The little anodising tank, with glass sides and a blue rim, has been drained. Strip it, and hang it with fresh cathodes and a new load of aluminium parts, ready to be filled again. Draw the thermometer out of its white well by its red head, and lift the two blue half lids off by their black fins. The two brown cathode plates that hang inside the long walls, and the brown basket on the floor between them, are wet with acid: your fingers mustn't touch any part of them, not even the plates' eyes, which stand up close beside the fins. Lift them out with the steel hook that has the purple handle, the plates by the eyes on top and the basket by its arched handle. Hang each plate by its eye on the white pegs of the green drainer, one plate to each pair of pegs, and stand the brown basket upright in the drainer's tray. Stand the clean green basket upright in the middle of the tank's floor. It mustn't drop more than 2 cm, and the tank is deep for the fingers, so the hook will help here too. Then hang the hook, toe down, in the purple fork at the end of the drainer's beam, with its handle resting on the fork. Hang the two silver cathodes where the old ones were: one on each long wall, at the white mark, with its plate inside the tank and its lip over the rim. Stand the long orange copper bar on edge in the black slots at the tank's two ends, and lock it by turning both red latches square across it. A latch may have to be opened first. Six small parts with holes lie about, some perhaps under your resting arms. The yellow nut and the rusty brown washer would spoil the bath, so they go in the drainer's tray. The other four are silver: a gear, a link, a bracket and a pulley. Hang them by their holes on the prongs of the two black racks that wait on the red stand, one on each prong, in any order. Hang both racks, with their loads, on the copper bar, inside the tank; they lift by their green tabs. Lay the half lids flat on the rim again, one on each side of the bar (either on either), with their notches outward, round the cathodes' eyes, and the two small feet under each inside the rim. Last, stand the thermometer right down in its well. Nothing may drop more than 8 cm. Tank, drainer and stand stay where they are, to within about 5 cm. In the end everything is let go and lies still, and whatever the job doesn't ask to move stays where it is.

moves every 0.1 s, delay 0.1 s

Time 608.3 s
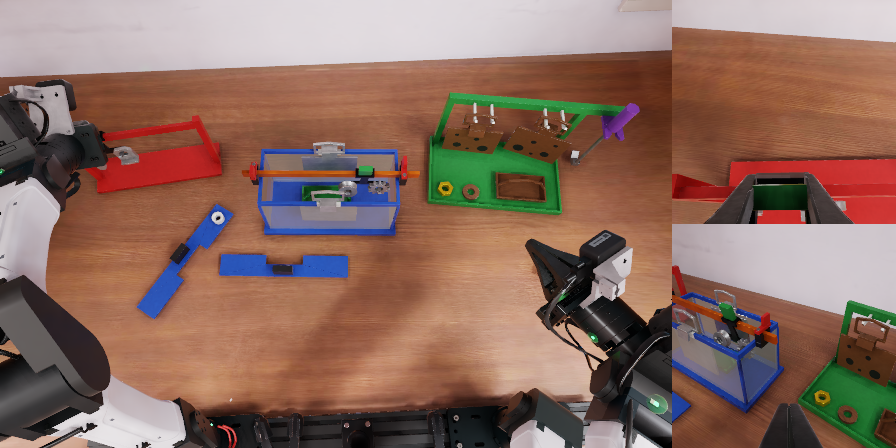C569 R565636301447521582584500554000 L396658356487564575598500517021

L499499499500500500480
L498499499500500500480
L499484501502499501490
L499468503503499502490
L499460503503499502490
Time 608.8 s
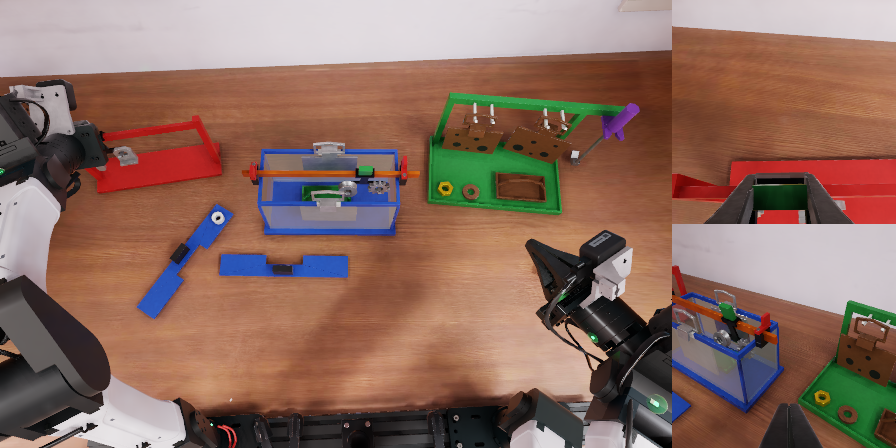C569 R565636301447521582584500554000 L396658356486565575598500518021

L499453504505500502490
L497445502506500502490
L494441500506500503490
L496438493507501503490
